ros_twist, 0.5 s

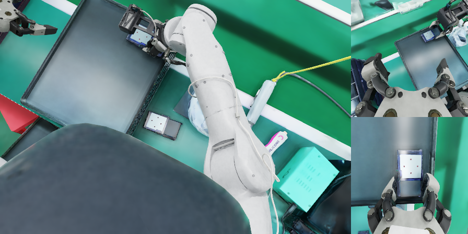R 476 229 152, 4 56 -83, 100 4 7, 67. L 356 444 320, 74 -33 -59, -40 -92 1, 121. Camera 192 -13 933, 15 8 -99, 49 -87 0

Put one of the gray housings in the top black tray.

right_twist: {linear: {x: -0.001, y: 0.001, z: -0.008}, angular: {x: 0.00, y: 0.01, z: 0.01}}
right_gripper: {position: 0.080}
left_twist: {linear: {x: 0.000, y: 0.000, z: 0.000}, angular: {x: 0.00, y: 0.00, z: 0.00}}
left_gripper: {position: 0.121}
